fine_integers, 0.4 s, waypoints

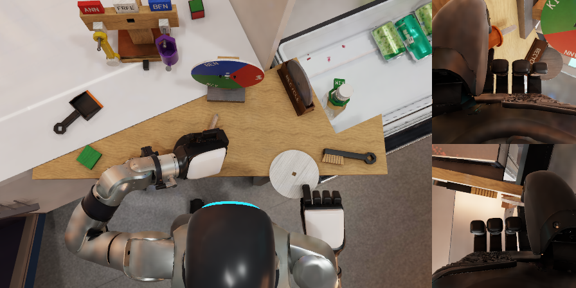R 125 -188 9, 73 44 -52, 52 13 84, 6, tips -61 90 180, -67 113 184, -56 85 122, -74 95 116, -93 101 109. L 250 46 16, 56 -20 -80, 33 94 -1, 23, tips -24 -74 194, -26 -118 199, -29 -83 134, -49 -87 131, -70 -93 128. Camera 81 27 878, 18 0 -98, -1 -100 0
12550,-18759,871,13588,20130,12288,557,-6124,9015,17990,-6693,11333,18410,-5585,8520,12191,-7416,9461,11647,-9262,10135,10862,25013,4626,1632,4147,24773,-1446,2283,-2435,-7394,19447,-2570,-11796,19947,-2914,-8317,13426,-4909,-8750,13067,-6999,-9299,12828

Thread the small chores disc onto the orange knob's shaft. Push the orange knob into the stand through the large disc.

14494,-17786,5303,13337,20296,13933,0,-6108,9073,17957,-6697,11347,18420,-5584,8521,12190,-7415,9461,11647,-9262,10135,10862,25008,4644,1604,4142,24787,-1443,702,-2434,-7392,19449,-2569,-11796,19947,-2914,-8317,13425,-4909,-8750,13066,-6999,-9299,12827
